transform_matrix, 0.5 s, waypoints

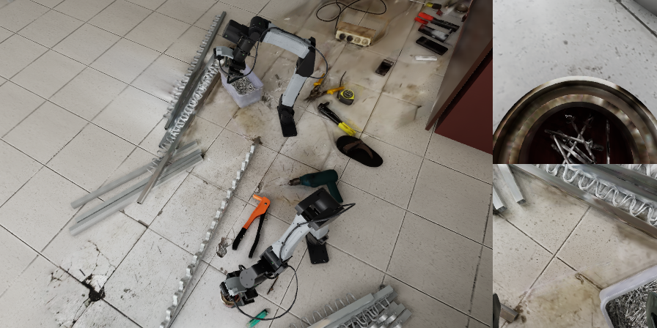R 278 -357 305, 49 1 -87, 1 -100 -1, 98. L 356 495 39, 70 26 -67, 35 -94 0, 73. Camera 325 724 1282, -6 -53 -85, -99 11 0
right matrix: 0.873 0.007 0.488 0.278 0.003 -1.000 0.008 -0.357 0.488 -0.005 -0.873 0.305; gripper: 0.098
left matrix: 0.624 0.352 0.698 0.356 0.237 -0.936 0.261 0.495 0.745 0.002 -0.667 0.039; gripper: 0.073

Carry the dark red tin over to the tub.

right matrix: 0.873 0.007 0.488 0.278 0.003 -1.000 0.008 -0.356 0.488 -0.005 -0.873 0.305
left matrix: 0.611 0.355 0.707 0.359 0.235 -0.935 0.265 0.460 0.756 0.004 -0.655 0.129; gripper: 0.067
